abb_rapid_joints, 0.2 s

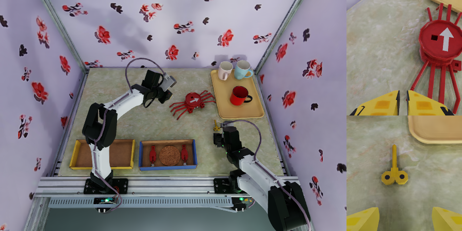R joints 16 49 11 -5 13 9, 247 -269 44, 74 -1 -67, 2 -100 4, 51. L joints -28 113 86 -18 16 16, 450 11 133, 47 -56 -68, -77 -63 -1, 7. Camera -174 2 949, 51 -1 -86, -1 -100 1
T_ROB_R: MoveAbsJ [16.3,49.4,10.7,-4.8,12.8,8.6], vmax, fine, tool0;
T_ROB_R: g_MoveTo 51.3;
T_ROB_L: MoveAbsJ [-28.2,113.0,86.4,-18.1,15.7,16.2], vmax, fine, tool0;
T_ROB_L: g_MoveTo 7.2;

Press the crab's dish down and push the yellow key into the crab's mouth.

T_ROB_R: MoveAbsJ [14.9,58.5,6.9,15.6,9.8,6.6], vmax, fine, tool0;
T_ROB_R: g_MoveTo 52.5;
T_ROB_L: MoveAbsJ [-31.5,121.2,94.4,-18.4,20.3,19.0], vmax, fine, tool0;
T_ROB_L: g_MoveTo 6.5;
